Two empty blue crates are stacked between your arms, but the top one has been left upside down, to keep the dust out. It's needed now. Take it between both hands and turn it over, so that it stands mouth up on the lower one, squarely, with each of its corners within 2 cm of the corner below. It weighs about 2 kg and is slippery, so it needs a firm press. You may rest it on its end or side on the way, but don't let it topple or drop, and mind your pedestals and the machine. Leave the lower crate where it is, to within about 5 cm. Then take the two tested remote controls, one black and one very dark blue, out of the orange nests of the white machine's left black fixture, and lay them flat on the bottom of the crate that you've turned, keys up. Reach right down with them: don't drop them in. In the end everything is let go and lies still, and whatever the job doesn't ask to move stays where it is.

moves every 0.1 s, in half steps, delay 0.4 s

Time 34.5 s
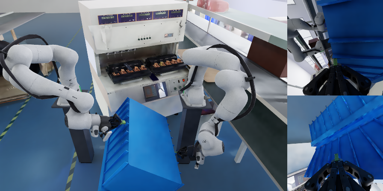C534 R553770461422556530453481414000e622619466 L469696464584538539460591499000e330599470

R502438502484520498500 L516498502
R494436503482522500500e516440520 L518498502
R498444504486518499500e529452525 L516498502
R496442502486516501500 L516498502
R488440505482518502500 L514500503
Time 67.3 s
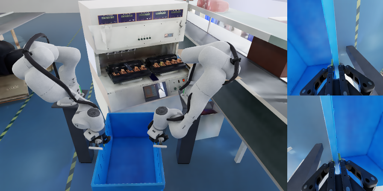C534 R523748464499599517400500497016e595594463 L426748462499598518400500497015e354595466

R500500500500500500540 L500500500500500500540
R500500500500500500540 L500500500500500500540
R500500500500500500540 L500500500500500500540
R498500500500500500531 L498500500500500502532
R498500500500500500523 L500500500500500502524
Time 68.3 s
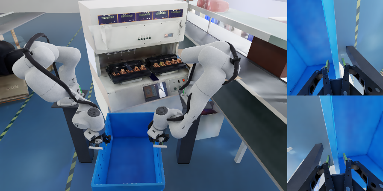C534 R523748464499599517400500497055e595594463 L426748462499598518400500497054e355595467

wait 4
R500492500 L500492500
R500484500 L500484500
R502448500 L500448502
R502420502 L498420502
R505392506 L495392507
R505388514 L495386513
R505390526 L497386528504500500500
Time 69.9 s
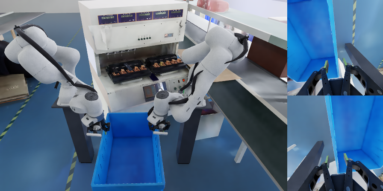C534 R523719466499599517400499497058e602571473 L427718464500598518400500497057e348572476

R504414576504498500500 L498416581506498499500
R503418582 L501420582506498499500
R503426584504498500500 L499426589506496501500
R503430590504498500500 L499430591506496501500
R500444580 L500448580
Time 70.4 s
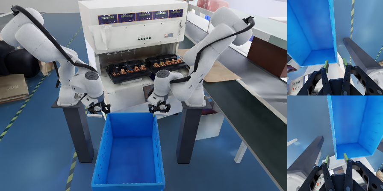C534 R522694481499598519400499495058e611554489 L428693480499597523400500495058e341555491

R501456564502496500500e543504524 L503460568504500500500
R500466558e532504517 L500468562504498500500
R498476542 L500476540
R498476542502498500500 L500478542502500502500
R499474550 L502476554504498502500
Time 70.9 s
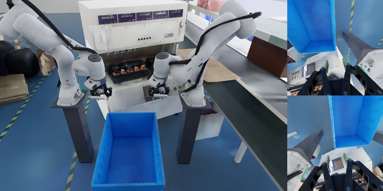C534 R522676502498598522400499494058e622548502 L429676502497596527400500492057e332549502

R499468568504498502500 L503468570
R501478544 L500480542
R500480542 L500484540504500500500
R497478553 L502480554506498499500
R495474571502498500500 L504474572e496504498
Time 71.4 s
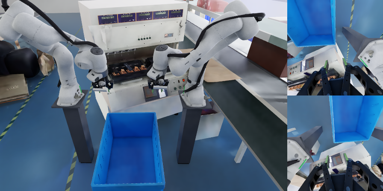C534 R522669516498597523400500492058e628550504 L430669517496595530401499489058e327551503

R497482547 L503484546500498500500e500498502
R499482544 L503488544502498502500
R498480557502498500500 L504486554504498502500
R496476573 L506480574504498500500
R497486547 L503488546
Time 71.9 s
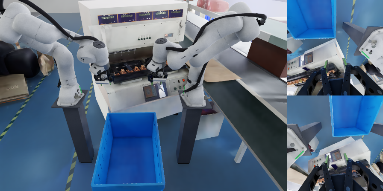C534 R521664529497597524400499491058e632552503 L430664531495594533401499487058e324553502

R497486545504500500500 L503490544504500500500
R496484557e486504481 L504490556504498502500
R494480573502498500500 L506486576504496500500
R493488551 L505492550
R493490545502498500500 L503494544502498500500
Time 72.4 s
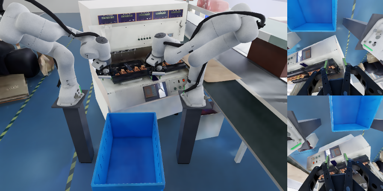C534 R520659542497597525400500490058e631553501 L431661544494593536401499485057e326553501

R491488553 L504492556
R492484573502498500500 L506490578504496500500
R493492551 L507496550
R491492545 L507500544502498502500
R492490555504498502500 L506498554502498502500
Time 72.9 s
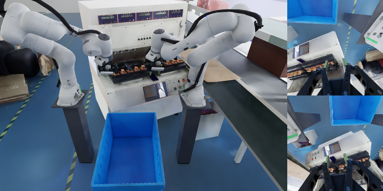C534 R519656556497596527401500489058e626552499 L431658559492592538402499482057e331553498

R490488575 L506498576504496500500
R491494549 L507498550
R489494545 L507500544502498500500
R490494555 L506502556502496500500
R490494575502500500500 L508504576502496502500
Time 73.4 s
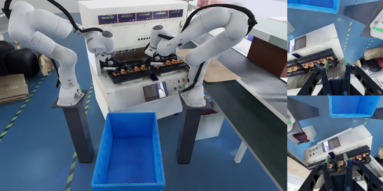C534 R517653572496596529401500488058e618549498 L432657575490591541403499478057e341550497

R489496551 L507506552
R487496546 L509504543502498500500
R488496554502498500500 L506508554504496500500
R486498576 L506512574504494500500
R489500551 L509510551
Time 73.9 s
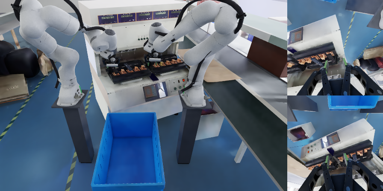C534 R515651587496595530401500488058e606543503 L433657591488590542403499474057e354546500

R487498546502498500500 L509510545502496500500
R486498554 L507514552502496502500
R482502574 L509520571502494500500
R485504552 L509516551
R485502546 L509518543502496500500
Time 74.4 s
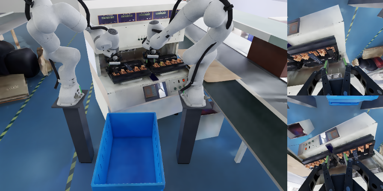C534 R512651600496595530401500487058e595538511 L434658604486589543405500470057e367542507

R483502550504500500500 L507524548502494502500
R479506569 L509530563500492500500
R481508550 L509524547
R484504536 L508510515
R485504530 L506502495
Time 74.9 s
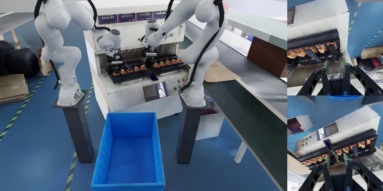C534 R509651612496595531401500487058e588535520 L434662617484588544406500466057e377540516

R485506534 L504500496
R487508530
R490504521
R492502517
R493502515
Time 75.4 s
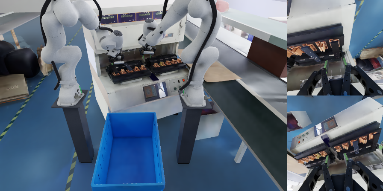C534 R505652625496595532401500487058e582533533 L435666626482588544407500463057e386540526

R492504515
R493504515
R492502515
R495502511
R496500504
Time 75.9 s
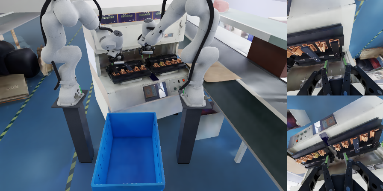C534 R504653630496595532401500487058e580533540 L435666626482588543407500463057e386540526

hold
hold
hold
L491526509500496500500
L484554520500492500500
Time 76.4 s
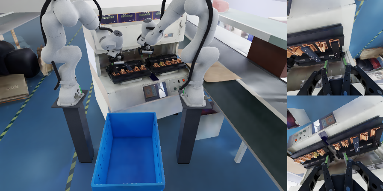C534 R502653632496595532401500487058e580533543 L436666626483588543407500463057e386540526

L488550519
R498500500 L494546521
L492552521500498500500
R498502500 L490546523
R496502500 L496526519502500500495
R494500501 L503514506502500502495
R490500501500498500500 L499514506502500502493
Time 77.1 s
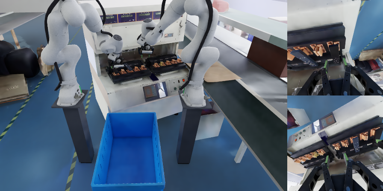C534 R502653632496595532401500487058e580533543 L432677629481589542409500459057e394542532

R490502501 L499508506
R488502501500496500500 L502500502500500498460
R486500503 L502498500500500500460
R480502504500496500500 L502492500498500500460
R476504504500494500500 L502484500500500500463
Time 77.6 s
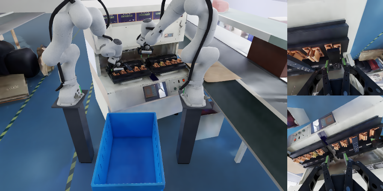C534 R501653633496595532401500487058e579533545 L431684633480588543409500459050e401545536

R474504505500494500500 L500462500500500500466
R472502505500494500500 L498448498500500500466
R470502505500492500500 L502440480498502500466
R470504505500492498500 L504440463
R474504505 L504448459500504502490
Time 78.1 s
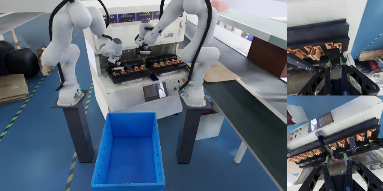C534 R496654633494595532402500482058e579534550 L431682633481588543409501459035e399544536

R470504505500494498500 L505458451500506502490
R466504506500492500500 L502466445500508500490e446496447
R468506505500492500500 L504472439500508500490e444498450
R465508508500492498500 L504478439502510500490
R459510508500492498500 L505482437500510500490
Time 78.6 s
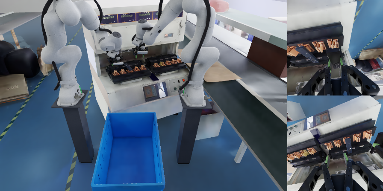C534 R489655635492595532403500477058e578535557 L433669628482588543408500461035e387540528

R459510508500492500500 L505486437500510500490
R459514510500490500500 L505488437500510502490
R457516513500490500500 L506492439500510500490
R455518511500490498500 L504494441500510500490
R475512509 L500494466500506500490
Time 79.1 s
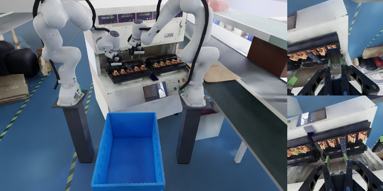C534 R480656636490595531405500469058e577538568 L435663612486588545405501470035e375540515

R483514506500496498500 L499498474500504500490
R485518508 L503500474498504500490
R483524510500496500500 L503500468500506500490
R485518508 L499496476
R488510503 L498496482500502500490
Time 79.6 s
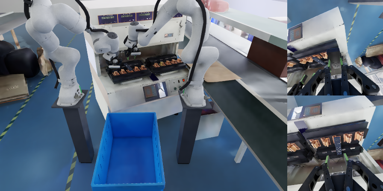C534 R469660639487595530408500461058e573544579 L436661598490588546402500478034e363542506

R490508503 L500498484
R492510505500498498500 L500498484500502500490
R492512505 L500498484
R490512503500496500500 L500498484500502500490
R492508503 L501498488
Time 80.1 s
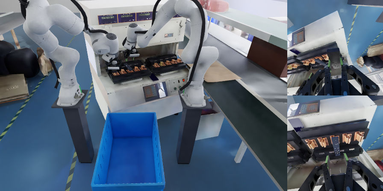C534 R466664640486595529409499459058e571547583 L437661592492588546402500482034e359543504

R496504500 L499498494
hold
hold
hold
hold
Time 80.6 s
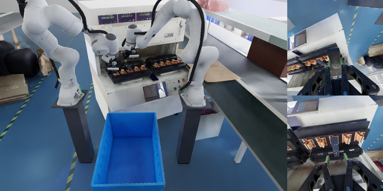C534 R464666641485595529409499458058e570549586 L438661588493588546401500484034e357544504

hold
hold
hold
hold
R495528509 L501502490
R490556515500498498500 L504502477500496500490
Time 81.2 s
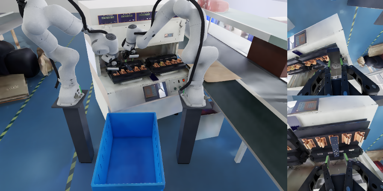C534 R464667641486595529410499457058e569550586 L438661588493588546401500484034e356544504

R487550513 L504502481
R487534513 L508502465502492502490
R493526513 L510506445500488500490
R491544511 L514506422500486500490
R491536509 L509504449500490500490
R493516509502498502495 L508506457500490502490
R496508502502498502495 L511512447500486500490
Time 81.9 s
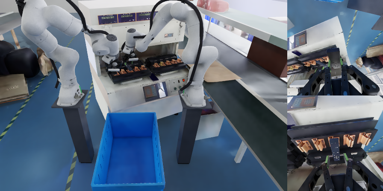C534 R463676644487595529410501457058e566555591 L439662582490588546402500479034e355544503

R496514502 L514514426500486500490
R498512504 L511510449500490500490
R496506502 L509512455498490502490
R496502500 L512518446498488502490
R498504500 L517522428500486500490
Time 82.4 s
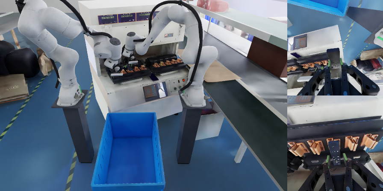C534 R461683646486595529410501456052e563559594 L441664566485588545405501468034e354546500

R498504502 L511516451500490500490
R498502500500502502460 L508520457500490500490e523498506
R498500498498502502460 L511528449500488500490
R498500500500500500460 L515532430500488500490
R498500500500500500460 L511522455500490502490
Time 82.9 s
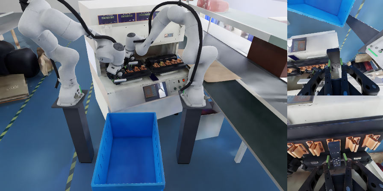C534 R461684646486595529410501456052e562560595 L444667551481588543409500458034e357546500

R498496498500500500466 L510528461498490502490
R498492498500500500466 L512538457498488500490
R498486498500500500466 L514548440500490500490
R498486498 L510532459500494500490
R500478498 L511538467500492500490
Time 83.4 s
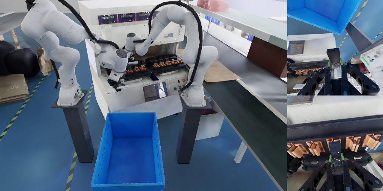C534 R461684647486595529410500456035e562560595 L446673538476588541414500450034e363547498

R502472498 L510548465500490500490
R504464500 L512562457500492500490
R506476497 L511544469
R514474482 L507544473498496498490
R521462468498502500490 L509554475498494500490
